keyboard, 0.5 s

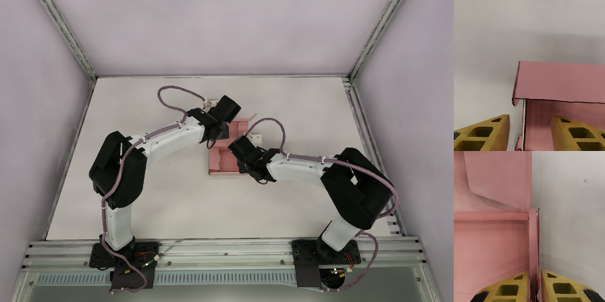R 83 812 423, -2 81 58, 100 -1 3, 7. L -50 746 508, -6 81 58, 100 1 8, 29. Camera 852, 0 87 49, 100 0 0

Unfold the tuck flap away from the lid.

R> x3 L> r12 w35
